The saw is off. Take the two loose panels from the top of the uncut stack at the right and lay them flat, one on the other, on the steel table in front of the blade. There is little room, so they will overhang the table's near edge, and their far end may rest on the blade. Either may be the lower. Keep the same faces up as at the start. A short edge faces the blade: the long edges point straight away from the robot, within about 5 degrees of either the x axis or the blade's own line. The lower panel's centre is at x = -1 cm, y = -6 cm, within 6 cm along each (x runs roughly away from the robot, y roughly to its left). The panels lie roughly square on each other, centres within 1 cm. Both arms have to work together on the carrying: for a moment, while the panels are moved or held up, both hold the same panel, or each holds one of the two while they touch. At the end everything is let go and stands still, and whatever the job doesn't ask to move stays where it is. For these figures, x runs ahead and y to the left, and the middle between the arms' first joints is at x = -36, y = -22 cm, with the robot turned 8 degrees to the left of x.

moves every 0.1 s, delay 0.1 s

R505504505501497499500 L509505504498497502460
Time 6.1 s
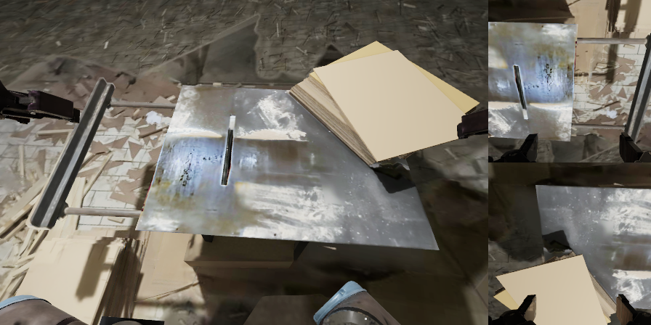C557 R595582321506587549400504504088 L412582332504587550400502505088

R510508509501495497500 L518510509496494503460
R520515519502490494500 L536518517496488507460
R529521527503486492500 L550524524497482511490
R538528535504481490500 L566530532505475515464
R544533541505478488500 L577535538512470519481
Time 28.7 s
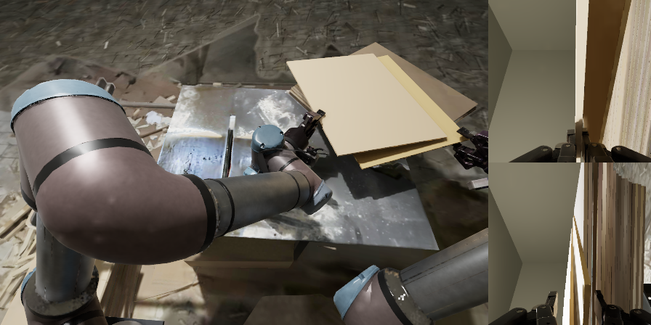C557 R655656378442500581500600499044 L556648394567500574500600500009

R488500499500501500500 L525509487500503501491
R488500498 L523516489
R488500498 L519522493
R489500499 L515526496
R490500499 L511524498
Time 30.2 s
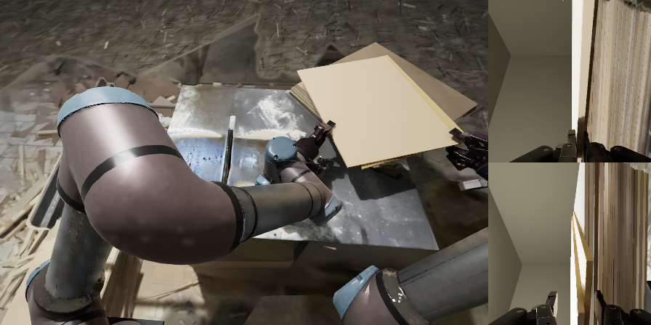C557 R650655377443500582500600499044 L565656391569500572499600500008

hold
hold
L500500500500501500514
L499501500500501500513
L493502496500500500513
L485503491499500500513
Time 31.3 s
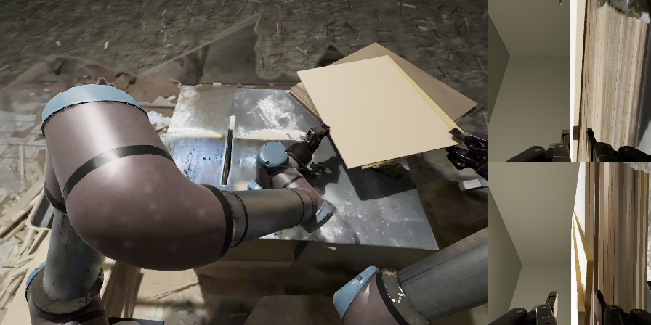C557 R650655377443500582500600500044 L559658386569501572499600500020

L489500493500498499480
L497499497500498499480
L504499499
L515499500500497500488
L524499501500495500500
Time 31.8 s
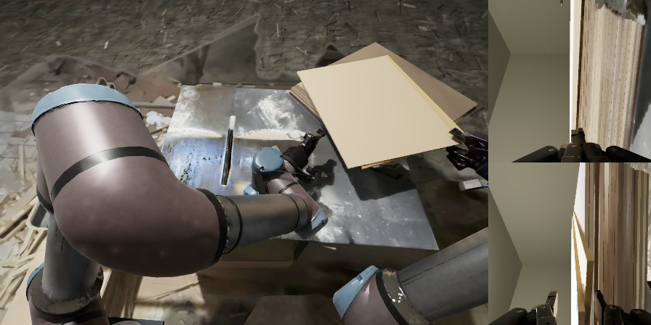C557 R650655377443500582500600500044 L557658384568500573500600500000

L531501501500494500500
L534502502500494500500
L532501501500494500500
L528501501500495500500
L519501501500496501500
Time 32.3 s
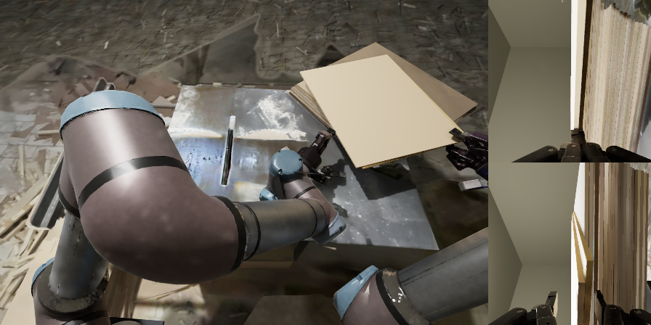C557 R650655377443500582500600499044 L566657385564500577500600500000

L511501500
L504502500500498501532
R500501500 L499501499500499500532
L500501499500499500532
R501501501 L501501500500499500532
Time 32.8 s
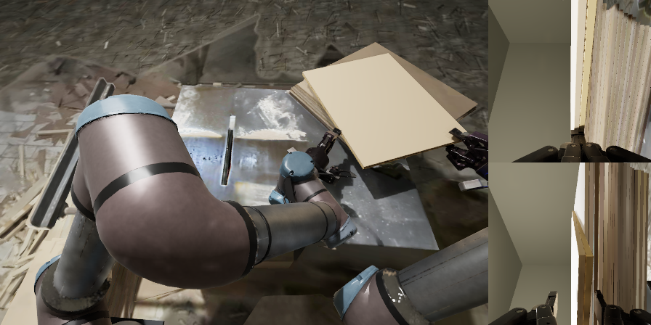C557 R650655377443500582500600499044 L569657385562500579500600500005

R501501501500500500490 L507501502500499500523
R502501501500500500490 L512501504500499500506
R502501501500500500490 L516501506
R502501501 L518501507499498500500
R502501501 L516501506
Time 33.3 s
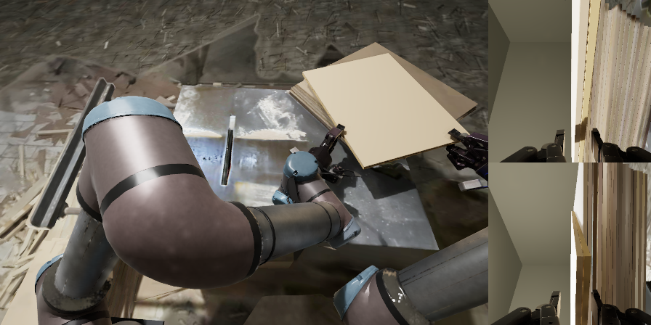C557 R650656377443500582500600499036 L571657386561500579500600500032

R502501501 L513501505
L508501503
L505501502
L502501501
hold
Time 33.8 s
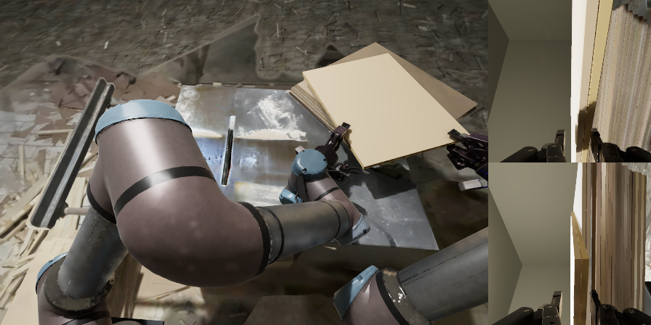C557 R650656378443500582500600499034 L575657387560500580500600500032

hold
hold
hold
R500500500500500500466 L500501500500500500469
R500499500500500500466 L500500500500500500469
R500499500500500500466 L500500500500500500469
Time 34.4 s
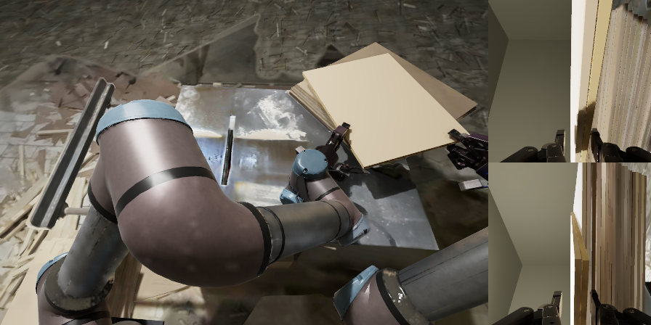C557 R651656378443500582500600499034 L575657387560501580500600499032

hold
R500499500500500500477 L500499500500500500477
R500499500500500500488 L500498500500500500487
R500496500500500500488 L500495500500500500487
R500493500500500500488 L500493500500500500487
R500484500 L500484500
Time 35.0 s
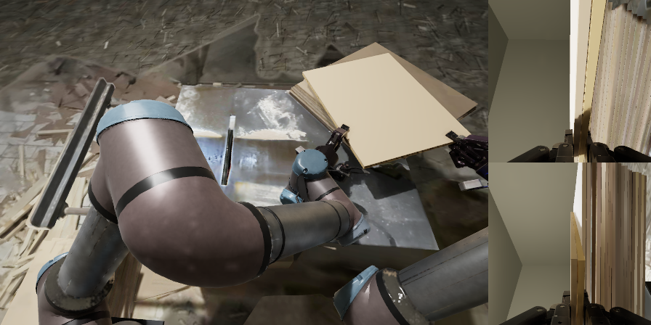C557 R650656378443500582500600499013 L575657387560501580500600499013

R500475500 L500475500
R500467500 L501466500
R500462500 L501459500
R500462500 L501459500
R501464500 L501460500
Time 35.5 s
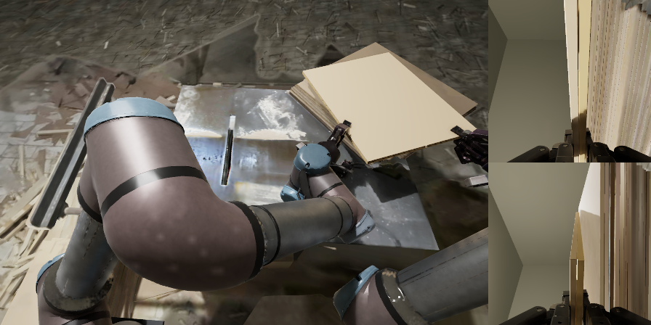C557 R650649378443500582499600499013 L575651387560501580499600499014

R500474500 L501469500
R500483500 L501478500
R500490500 L501485500
R500495500 L501490500
R500497500 L501492500
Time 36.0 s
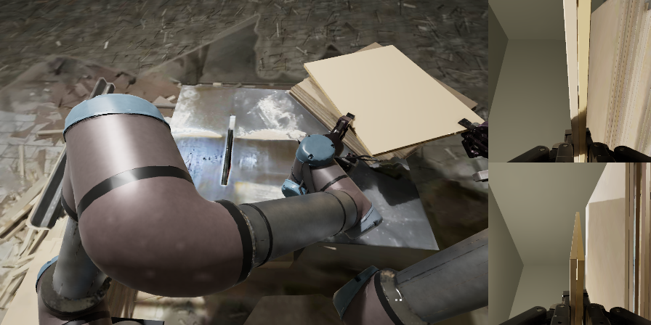C557 R650642378443500582499600499013 L575644387560501580499600499014

L501495500
L501498500
hold
hold
hold
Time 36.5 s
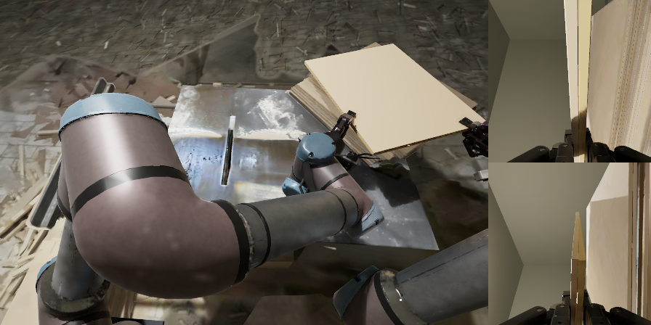C557 R650641378443500582500600499013 L575642387560501580500600499014

hold
R490499499 L491500501501501500490
R480498498500502500490 L481499502501502500490
R460495495500503500490 L462496504500504500490
R443493492500505500490 L446495506500506501490
R426492489500507500490 L429494508500507501490
R413491487500508500490 L417493508500508500490
R404494485500508500490 L409496507500509500490
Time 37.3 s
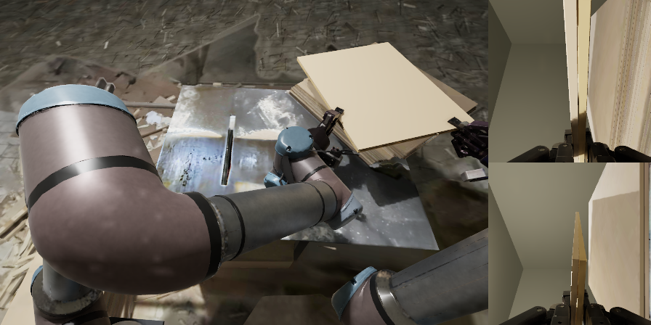C557 R638639376447500584500600500013 L564639389563500577500600500014

R399496484500509500490 L404499506500509500490
R396499482500508500490 L402502505500509500490
R395501481500508500490 L401503503500509500490
R395502479500508500490 L401504500500508501490
R395502477500508500490 L401504498500508501490
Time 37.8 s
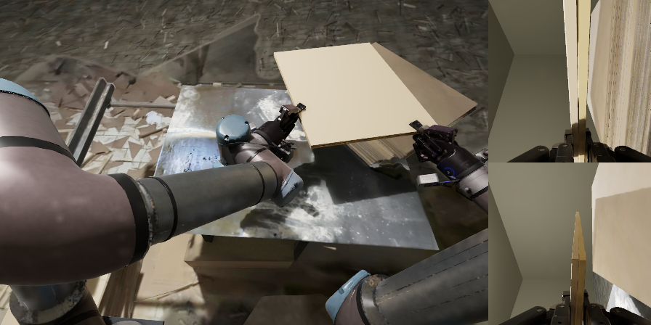C557 R609637372454500589500600500013 L535638391570500571500600500014

R395503475500508500490 L402504495500508501490
R396504473500507500490 L403505493499508500490
R397507470500507500490 L404508489499507500490
R398509468500506500490 L405511486499507500490
R399511464500506500490 L406513481499507500490
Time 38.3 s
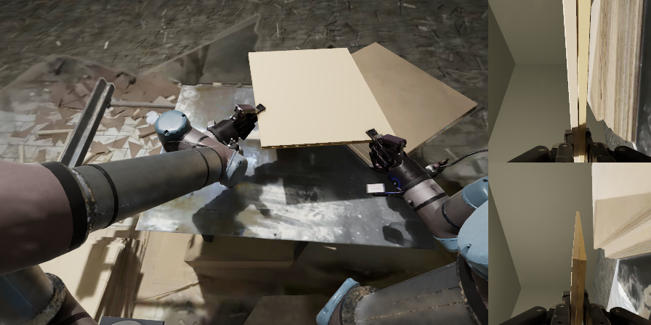C557 R578637365462500592500600500014 L506638390576500566500600500014

R400512461500506500490 L407515477500507500490
R402513457500506500490 L409516471500506500490
R404514453500505500490 L411516467500506500490
R408514447500505500490 L414517460500506500490
R411515441500504500490 L417517454500506500490
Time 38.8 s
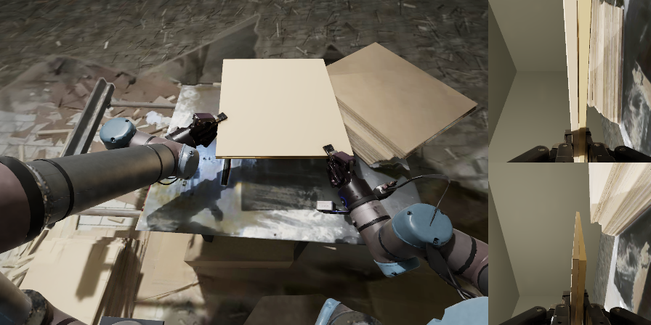C557 R548640354468500595500600500014 L478641384580500561500600500014

R417519435500504500490 L422521447500505500490
R422523430500504500490 L427526441499505500490
R429526424500503500490 L434529433499504500490
R435528419500503500490 L439532428499504500490
R444529414 L447533421499503500490
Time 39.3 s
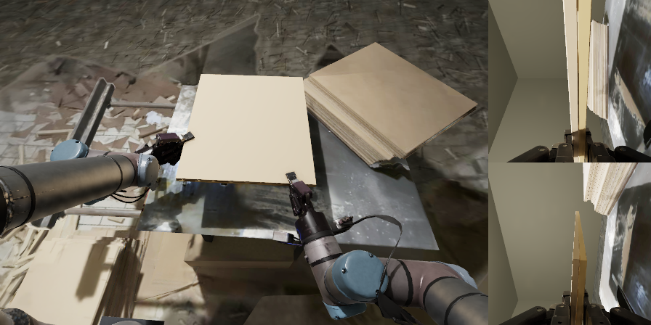C557 R523646335473500596500600500013 L455646369582500557500600500014

R451529409500502500490 L454533416
R461528406 L463532410499502500490
R468528403 L469531407
R478526405 L478529407499502500490
R484524407500501501490 L484527408
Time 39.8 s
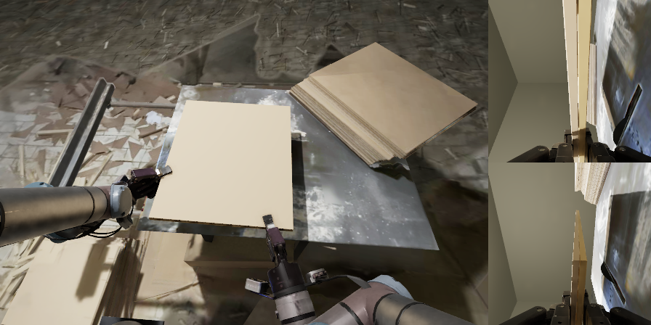C557 R508655308475500597500600500013 L441655344584500554500600500014

R491524412 L490526413
R496524417 L495526417
R501524424 L499526423
R504525428 L501526427
R506528437 L503530435
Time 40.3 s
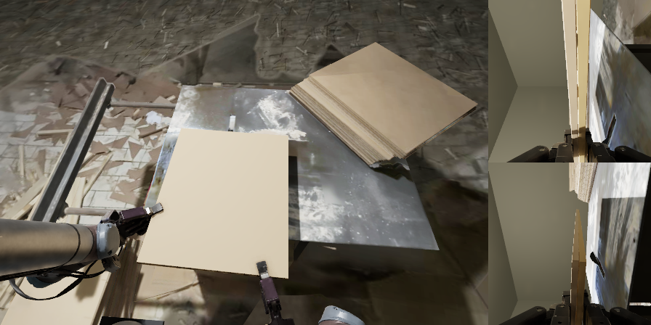C557 R504662282476500597500600500013 L438662319585500553500600500014

R507531444 L504532443
R506539460 L503540459
R505546474 L502547473
R504548486 L501548484
R503548493 L500548491
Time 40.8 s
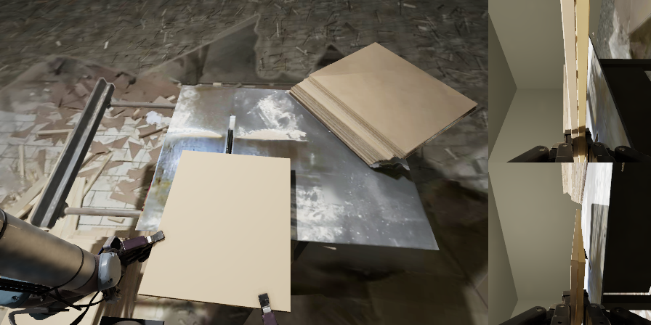C557 R505672268476500597499600500014 L439673304585500553500600500014

R503541497 L500541495
R503535498 L500535496
R503524499 L499524497
R503516499 L499516498
R503509500 L499509498
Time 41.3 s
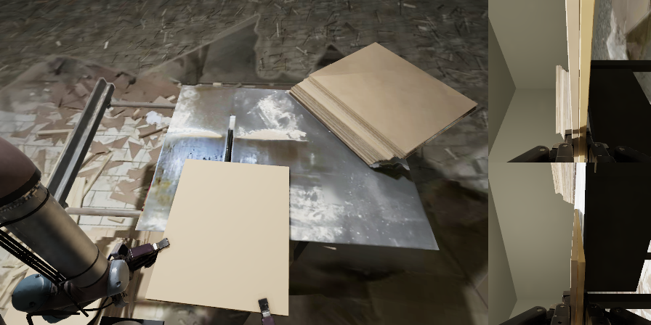C557 R505683266475500597499600500013 L439684303585500553500600500014

R503505500 L499506498
R503503500 L499504498
R503502500 L499503498
R503502500 L499502498
R503501500 L499502498
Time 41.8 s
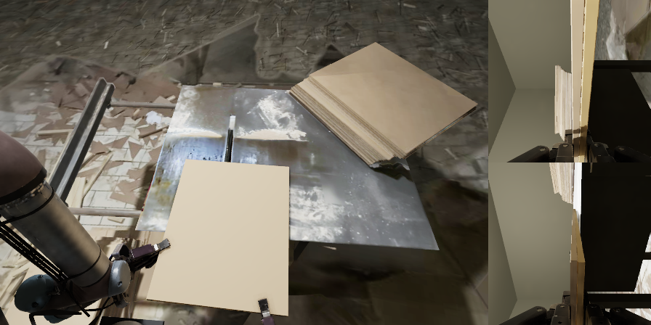C557 R505685266475500597499600500013 L439685303585500553500600500013

R503501500 L499502498
R503502500500501499518 L500503499499499500518
R503503500500501499518 L500503499499499500518
R503504500500501499540 L500504499499499500539
R503505500500500499540 L500505498499500500539
R501505494500498499535 L495505498499498500538
